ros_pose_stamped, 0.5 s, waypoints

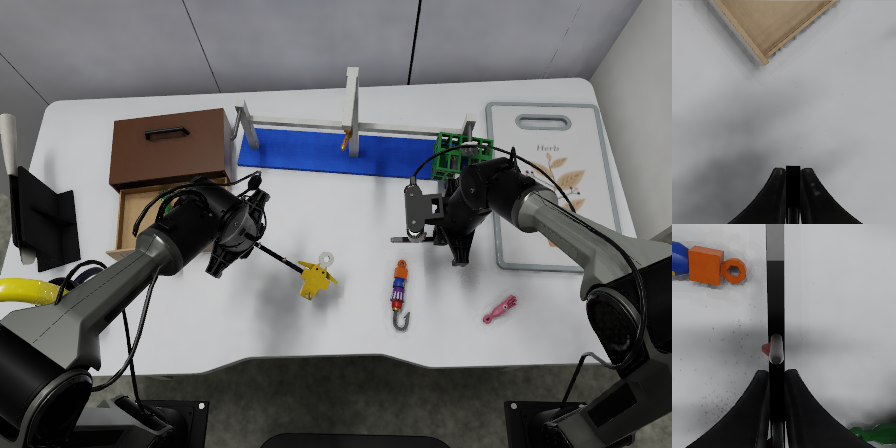R 310 -151 70, 1 18 -98, 100 0 1, 7. L 289 171 126, 24 1 -97, 83 -52 20, 7. Camera 3 -5 844, 40 4 -92, 0 -100 -4
right_pose: {position: {x: 0.3102, y: -0.1510, z: 0.0703}, orientation: {x: -0.702, y: -0.706, z: -0.068, w: 0.061}}
right_gripper: {position: 0.0074}
left_pose: {position: {x: 0.2889, y: 0.1711, z: 0.1260}, orientation: {x: 0.864, y: 0.489, z: 0.107, w: 0.053}}
left_gripper: {position: 0.0075}

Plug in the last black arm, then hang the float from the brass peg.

right_pose: {position: {x: 0.3122, y: -0.1315, z: 0.0851}, orientation: {x: -0.710, y: -0.699, z: -0.059, w: 0.065}}
right_gripper: {position: 0.0000}
left_pose: {position: {x: 0.3153, y: 0.1220, z: 0.0897}, orientation: {x: 0.720, y: 0.689, z: -0.053, w: 0.060}}
left_gripper: {position: 0.0000}
